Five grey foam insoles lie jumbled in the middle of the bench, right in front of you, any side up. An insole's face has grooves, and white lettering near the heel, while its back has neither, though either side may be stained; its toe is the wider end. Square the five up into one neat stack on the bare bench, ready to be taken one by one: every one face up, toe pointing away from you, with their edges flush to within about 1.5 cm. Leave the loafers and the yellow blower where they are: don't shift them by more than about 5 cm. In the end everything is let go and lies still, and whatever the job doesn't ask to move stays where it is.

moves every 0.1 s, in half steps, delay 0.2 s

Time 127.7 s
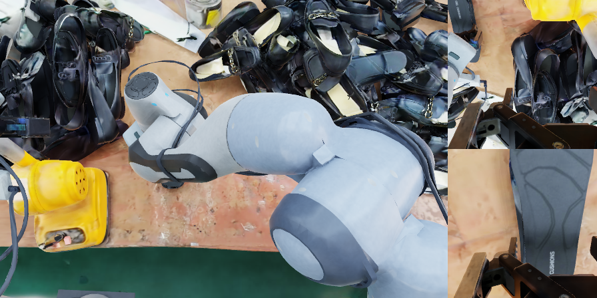C567 R468727343506600500599494486084e540598276 L409645324502589546400501503087e402604175

R507354491
R505342491
R504342496
R504346500
R502396504
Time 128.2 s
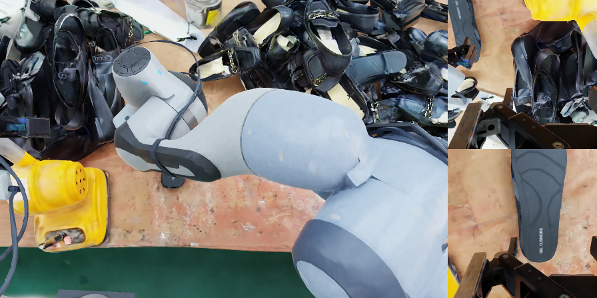C567 R468705342506600501599494486084e544590268 L409645324502589546400501503087e402604175

R501444506
R501486506
R501508506
R501512508
R497510508
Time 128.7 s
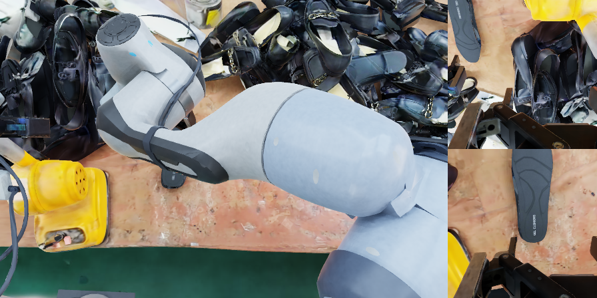C567 R469687342506600501599494486084e547585261 L409645324502589546400501503087e402604175

R495506511
R493500509
R495496507
R498496502
hold
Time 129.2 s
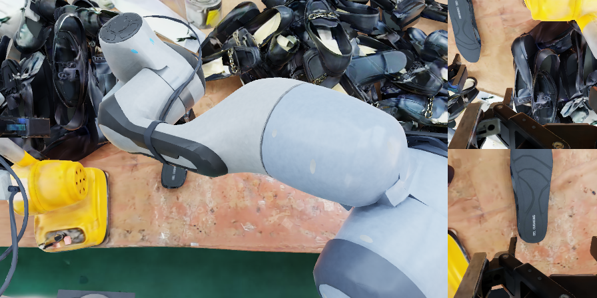C567 R469689342506600499599494485084e547586263 L409645324502589546400501503087e402604175

hold
R504500500
R504500500
R504500500
R504500500
R504500500
R504500500
R504500500
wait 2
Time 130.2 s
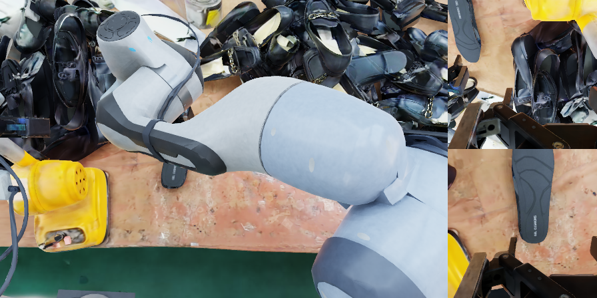C567 R468689343506600499599494486084e547587264 L409645324502589546400501503087e402604175

hold
hold
hold
hold
hold
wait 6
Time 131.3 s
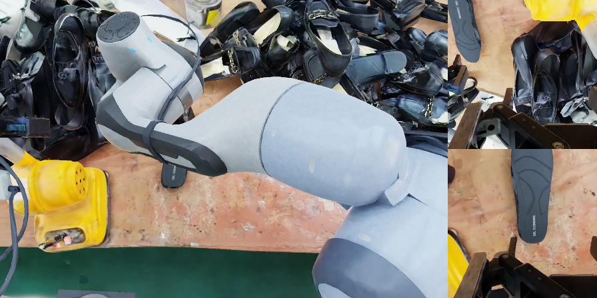C567 R468689343507600499599493486084e547587264 L409645324502589546400501503087e402604175

done
